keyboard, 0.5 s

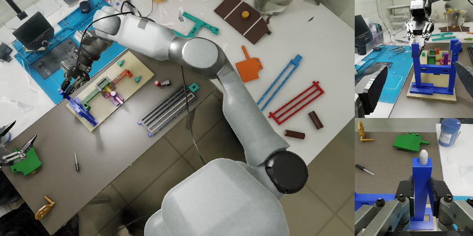R -398 922 338, -61 51 -61, -71 0 70, 18. L -481 860 198, 53 17 83, 84 1 -54, 79. Camera 1074, 0 96 26, 100 0 0

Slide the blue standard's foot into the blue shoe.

R> d4 r1 w3 k1 j1 x18
